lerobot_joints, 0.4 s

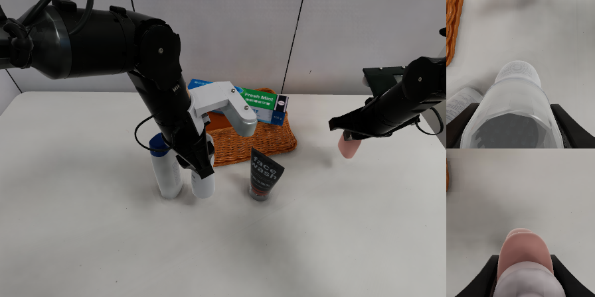R joints 1 101 -56 -2 24 -2, 394 -295 114, 42 2 -91, 8 -100 1, 26. L joints -43 106 -79 -5 57 25, 285 29 168, 10 -20 -97, -90 -43 -1, 42. Camera -8 -8 531, 65 -1 -76, 0 -100 1
{"right_j1.pos": 1.0, "right_j2.pos": 101.2, "right_j3.pos": -56.2, "right_j4.pos": -2.2, "right_j5.pos": 24.0, "right_j6.pos": -2.1, "right_grip.pos": 26, "left_j1.pos": -43.2, "left_j2.pos": 106.2, "left_j3.pos": -79.0, "left_j4.pos": -5.4, "left_j5.pos": 57.1, "left_j6.pos": 25.0, "left_grip.pos": 42}

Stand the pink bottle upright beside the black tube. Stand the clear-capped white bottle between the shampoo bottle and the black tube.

{"right_j1.pos": 7.9, "right_j2.pos": 96.8, "right_j3.pos": -47.6, "right_j4.pos": -0.5, "right_j5.pos": 20.0, "right_j6.pos": -4.7, "right_grip.pos": 0, "left_j1.pos": -41.8, "left_j2.pos": 112.7, "left_j3.pos": -85.4, "left_j4.pos": -8.1, "left_j5.pos": 56.4, "left_j6.pos": 31.9, "left_grip.pos": 0}
